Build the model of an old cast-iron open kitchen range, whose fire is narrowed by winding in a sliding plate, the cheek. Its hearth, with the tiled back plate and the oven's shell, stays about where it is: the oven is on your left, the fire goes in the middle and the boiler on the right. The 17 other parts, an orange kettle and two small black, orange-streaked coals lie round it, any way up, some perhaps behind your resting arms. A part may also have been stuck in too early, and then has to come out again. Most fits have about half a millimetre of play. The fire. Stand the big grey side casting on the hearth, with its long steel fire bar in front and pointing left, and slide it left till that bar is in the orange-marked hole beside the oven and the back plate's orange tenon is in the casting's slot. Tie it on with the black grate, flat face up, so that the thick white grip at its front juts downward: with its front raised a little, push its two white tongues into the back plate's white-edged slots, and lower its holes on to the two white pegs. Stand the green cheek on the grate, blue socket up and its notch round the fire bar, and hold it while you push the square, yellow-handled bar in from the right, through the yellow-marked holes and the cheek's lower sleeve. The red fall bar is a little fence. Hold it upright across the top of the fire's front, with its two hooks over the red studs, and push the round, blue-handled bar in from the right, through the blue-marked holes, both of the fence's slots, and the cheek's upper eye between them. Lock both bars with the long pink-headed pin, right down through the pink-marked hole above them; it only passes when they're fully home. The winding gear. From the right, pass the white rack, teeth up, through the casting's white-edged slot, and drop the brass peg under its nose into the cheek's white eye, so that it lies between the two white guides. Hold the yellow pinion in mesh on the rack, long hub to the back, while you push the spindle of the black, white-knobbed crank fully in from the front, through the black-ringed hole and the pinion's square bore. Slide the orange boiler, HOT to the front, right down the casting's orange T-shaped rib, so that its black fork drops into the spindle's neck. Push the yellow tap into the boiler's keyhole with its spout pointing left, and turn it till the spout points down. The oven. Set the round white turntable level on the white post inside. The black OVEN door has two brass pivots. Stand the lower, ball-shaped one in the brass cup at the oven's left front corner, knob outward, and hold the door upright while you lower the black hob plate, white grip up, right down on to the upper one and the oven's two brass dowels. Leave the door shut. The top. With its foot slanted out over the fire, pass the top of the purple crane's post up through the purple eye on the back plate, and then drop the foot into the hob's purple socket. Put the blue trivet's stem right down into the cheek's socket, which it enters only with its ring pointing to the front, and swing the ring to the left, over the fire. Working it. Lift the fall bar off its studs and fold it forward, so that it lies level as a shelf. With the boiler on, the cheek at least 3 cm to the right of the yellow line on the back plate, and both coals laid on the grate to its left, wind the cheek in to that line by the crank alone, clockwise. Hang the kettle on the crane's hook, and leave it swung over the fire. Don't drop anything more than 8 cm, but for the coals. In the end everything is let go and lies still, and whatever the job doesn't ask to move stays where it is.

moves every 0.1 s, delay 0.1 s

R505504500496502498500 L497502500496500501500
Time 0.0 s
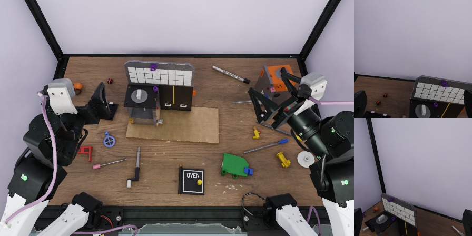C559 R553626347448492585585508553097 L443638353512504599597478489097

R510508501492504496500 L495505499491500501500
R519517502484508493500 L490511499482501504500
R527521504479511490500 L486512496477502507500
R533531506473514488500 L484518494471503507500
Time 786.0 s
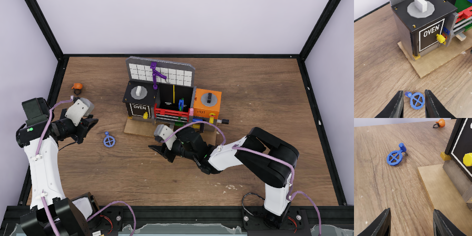C559 R475729358417538540541492591039 L433694360554558561574501433020

R422507516510495507500 L517457462514509483500
R433504516509497506500 L518462474514507486500
R445501518508499505500 L516466481513506487500
R462497517507502503500 L513475488510505491500
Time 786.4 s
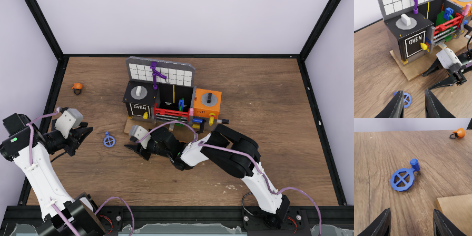C559 R453736362412532536534489593039 L434686349562547563572498431020

R472495516505503502500 L509481493507503493500
R482494512504503502500 L508485497506503495500
R487493509503502502500 L506485499505502495500
R492493507503502502500 L505486500506502496500
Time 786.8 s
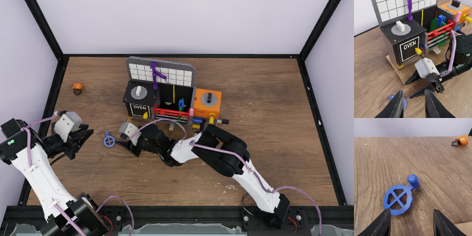C559 R445736366412530537534488593039 L435685347564543563571498430020

R494492505503502502500 L505486501505502496500
R495492504503502502500 L505486501506502496500
R495492504503502502500 L505486501505502496500
R495492504503502502500 L505486501505502496500
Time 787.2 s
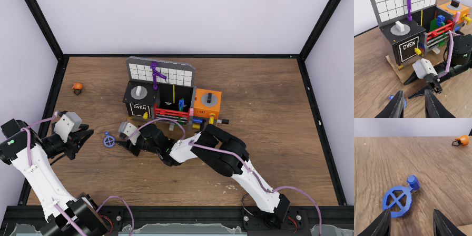C559 R444737367412530536534488593039 L435685346564543563571498429020

R495492504503502502500 L505486502505502496500
R495491504503502502500 L504486502505501496500
R495491504503502502500 L504486502505501496500
R496492504503502502500 L504486502505501496500
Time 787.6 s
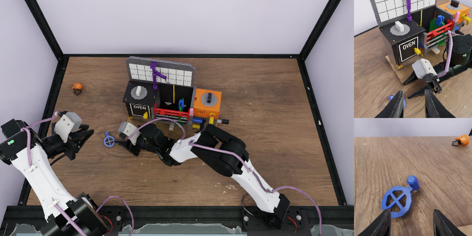C559 R444736367412530537534488593039 L435685346564543563571498429020

R497494504503502502500 L504486502505502496500
R497494503503502501500 L504486502505502496500
R497494503503502501500 L504487502505501496500
R497494504503502502500 L504489501504501496500
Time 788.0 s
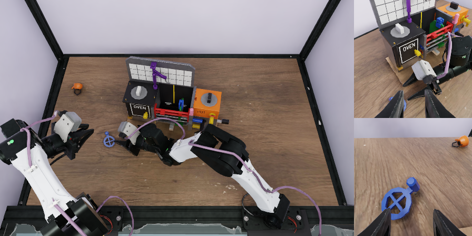C559 R444736367412530537534488593039 L435683346565542563570498429020

R497494503503502502500 L503490501504501496500
R497494503503502502500 L503491501504501497500
R497493503503502502500 L503491501503501497500
R497493503503502502500 L503492501503501497500
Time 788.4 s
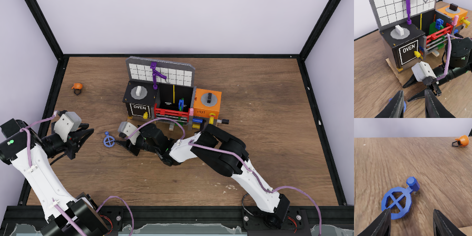C559 R444736367412530537535488593039 L436683346565541564570498429020

R497493503503502502500 L503491501503501497500
R497493504503502502500 L503492501503501497500
R497493503503502502500 L503492501503501497500
R497493503503502502500 L503491501503501497500
R497493502503502502500 L503492501503501497500
R497493502503501502500 L503492501503501497500
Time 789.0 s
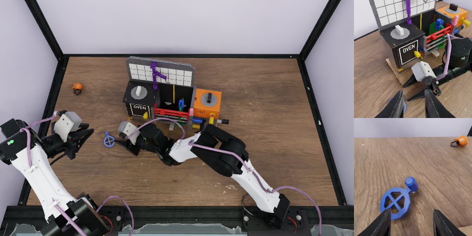C559 R444736367412530537535488593039 L436683346565541564570498429020

R496493502503501502500 L503492501503501497500
R496493501503501502500 L503492501503501497500
R496493501503501502500 L503491501503501497500
R497493501502501502500 L502492501503501497500
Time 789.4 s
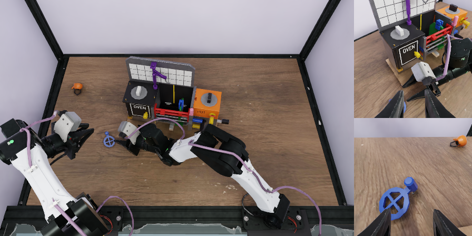C559 R444736367412530538536487593039 L436683346566541564570498429020

R497494501502501502500 L502494501
R497494501502501502500 L501495501
R497493501502501502500 L501496501
R497493501502501502500 L501496500
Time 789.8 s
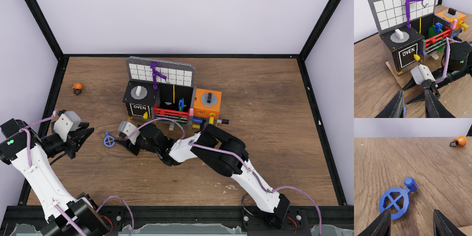C559 R444736367412530538536487593039 L436682347566539564570498429020

R497493501502501502500 L501497500
R497494501502501502500 L500497500
R497494501502501502500 L500497501
R497494501 L500497501
R497494501 L500497501
R497494501 L500497501
R497494501 L500497501
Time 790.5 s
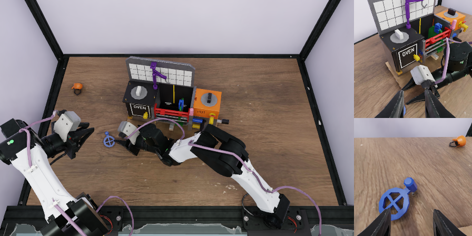C559 R444736368412529538536487592039 L436682347566539564570498428020

R498495501 L500497501
R499497501 L500497501
L500497501
L500498501
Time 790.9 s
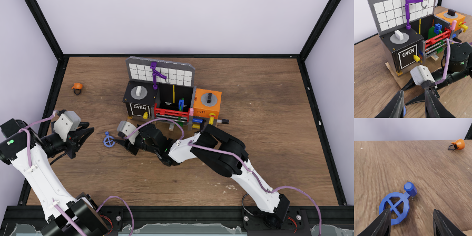C559 R443735368412528539537486592039 L436681347567538564570499428020

hold
hold
hold
R496500501502502497500
R493501501504505494500
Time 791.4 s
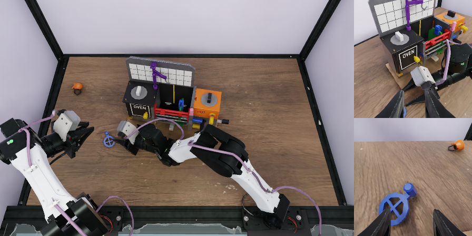C559 R443735368412527539537486592039 L436681347567538564570499428020

R486503500507510488500
R483508499508515482500
R483515503507516480500
R488521508505515480500
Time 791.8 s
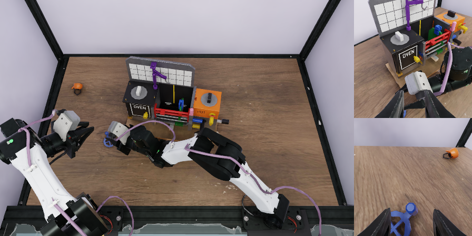C559 R436731367417527548543477587039 L436681347567537564570498428020

R497527514502512483500
R503529517500509486500
R506526514499506489500
R505519511499504492500
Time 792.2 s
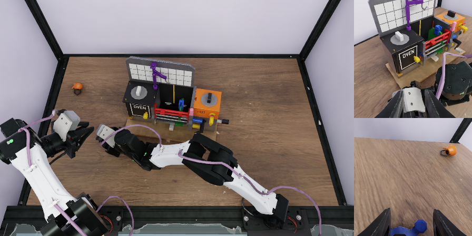C559 R430734368425533556547468582039 L436681347567537564570498428020

R505513508499503495500
R505508507499502496500
R506507506499502497500
R506506505498501497500
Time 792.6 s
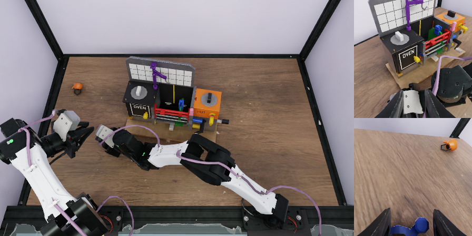C559 R430736369426535558547466581039 L436681347567537564570498428020

R506506505498501497500
R506506505498501497500
R506507505498501497500
R506506505498501497500
R505505505499501497500
R505504505
R504503505
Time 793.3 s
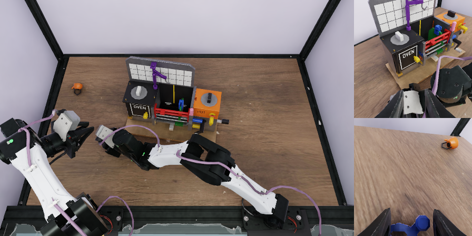C559 R430737369427537557547466582039 L436681347567537564570498428020

R504503505
R504503506
R504503506
R505503505
R505504505
R505504505
R505504505
R505504505
R505504505
R505504505
R505504505
R504503505
R503502503
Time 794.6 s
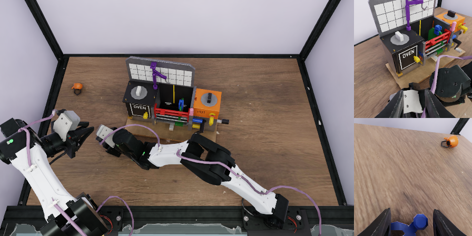C559 R431737370428538558547466581039 L436681347567537564570498428020

R501501501
hold
hold
R501501499499500500461
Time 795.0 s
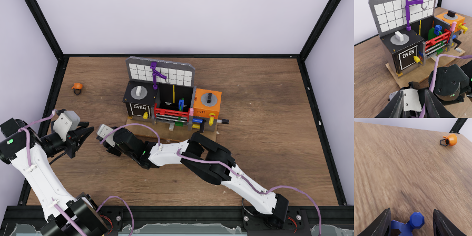C559 R431738370428538558547466581039 L436681347567537564570498428020

R501502499499500500461
R500486500500500501479
R499470500501500503488
R500448500501500503488
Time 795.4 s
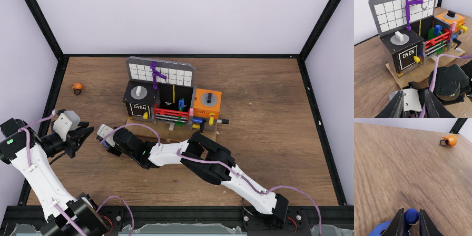C559 R431738371428538558547466581013 L436681347567537564570498428020

R501427500501500503488
R519420498497502502490
R535419497494505502490
R554429496492507502490
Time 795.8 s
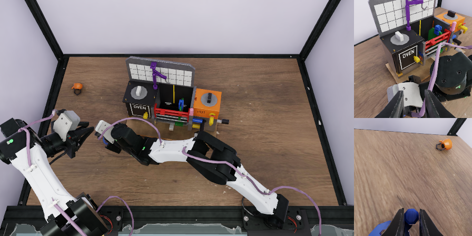C559 R433727370429540558547466581013 L436681347567537564570498428020

R566447496489508500490
R571463495488509498490
R571468494487509498490
R572467493486509498490
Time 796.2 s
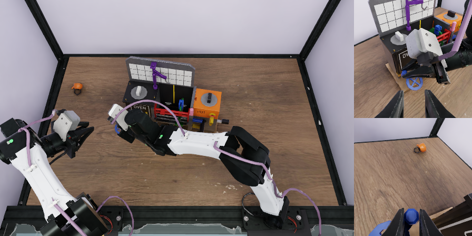C559 R451708371434544561553470579013 L436681347567537564570498428020

R572464492486510499490
R571460497485511501490
R570460502484511502490
R569468511481513501490
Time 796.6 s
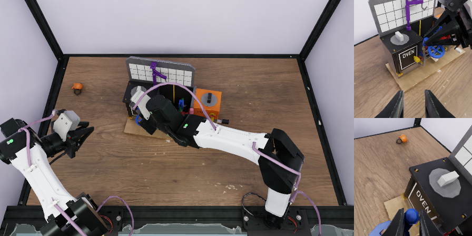C559 R472693372441550564562477575013 L436681347567537564570498428020

R569474517478515500490
R565477523476516501490
R563480524474517501490
R549500514478513501490
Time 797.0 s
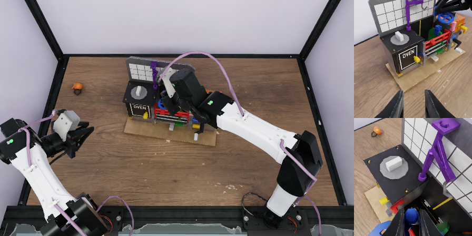C559 R493683383452560564575489566013 L436681347567537564570498428020

R534523505481509501490
R515541493484504500490
R504541487488500500490
R499530490493499501490
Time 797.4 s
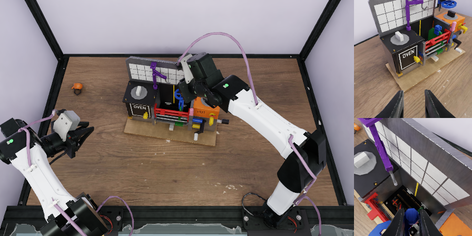C559 R505684388459568562582497557013 L436681347567537564570498428020

R497520494496499501490
R495509497
R495504498499499503490
R495504498499499503490
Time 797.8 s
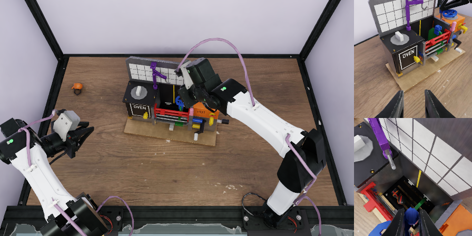C559 R506689387461571559582498558013 L436681347567537564570498428020

R495505497
R495505497
R496505497
R496505497
R496505497
R496506497
R496505497
R496506497
R496506497
R496505497
R496506497
R496506497
R496505497
R496506497
R496506497
R496506497
R496506497
R496506497
